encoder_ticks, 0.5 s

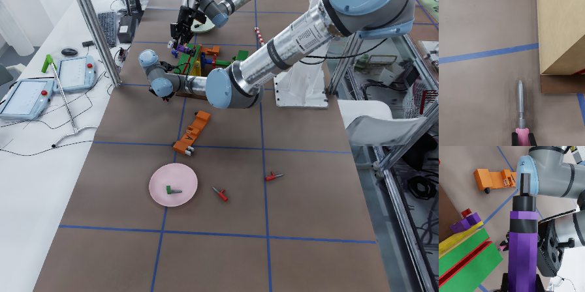R joints 46 -46 79 -38 119 -57, 625 -17 244, 29 63 -72, 58 48 66, 31. L joints -49 -153 -33 -132 -132 -321, 696 117 32, -4 -23 -97, -99 15 0, 15. Camera 377 1112 1026, 3 -58 -82, -100 -4 0
2571,1529,2943,1618,3397,1395,31,1491,308,1672,547,545,-1603,15

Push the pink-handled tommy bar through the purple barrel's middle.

2571,1529,2943,1618,3397,1395,0,1471,353,1558,592,531,-1582,0
